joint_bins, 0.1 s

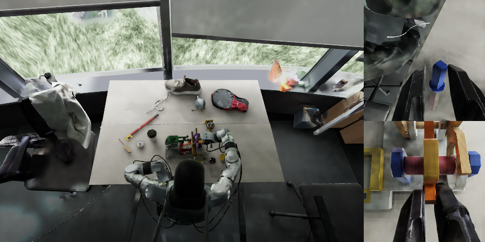R joints -80 -41 89 58 50 -16 73, 335 -93 51, -8 63 -77, 99 13 0, 10. L joints -41 58 -54 -47 54 -74 -72, 102 99 21, 7 -17 -98, 89 45 -1, 22. Camera -92 37 1154, 46 1 -89, 7 -100 2

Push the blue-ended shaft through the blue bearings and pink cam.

128 128 128 128 128 128 128 0 128 128 129 129 129 127 130 66
